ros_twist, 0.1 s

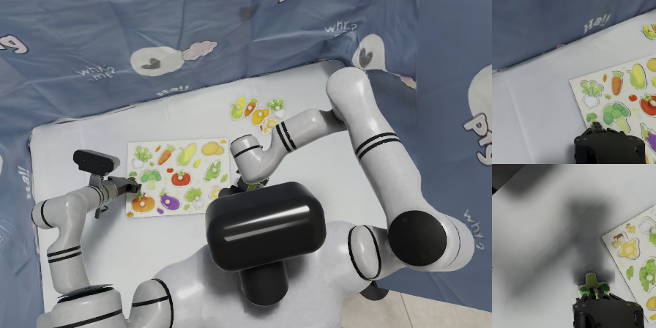R 244 -56 23, 9 -7 -99, 64 77 0, 12. L 322 287 14, 36 -20 -91, -50 -87 0, 0. Camera 39 17 950, 26 -7 -96, -24 -97 0

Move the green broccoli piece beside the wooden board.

right_twist: {linear: {x: -0.002, y: -0.010, z: -0.018}, angular: {x: 0.00, y: 0.00, z: 0.00}}
right_gripper: {position: 0.000}
left_twist: {linear: {x: 0.000, y: 0.000, z: 0.000}, angular: {x: 0.00, y: 0.00, z: 0.00}}
left_gripper: {position: 0.003}
